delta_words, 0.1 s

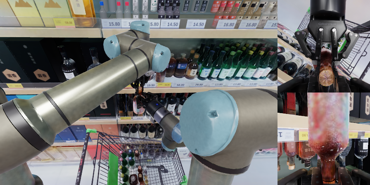R 8 462 521, -57 0 82, -82 0 -57, 26. L 9 431 519, 1 100 0, -82 1 -57, 26. Camera 1871, 1 66 75, 100 -1 0

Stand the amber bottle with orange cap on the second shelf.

R right 0 close 26 L right 0 tipaway 0 close 20
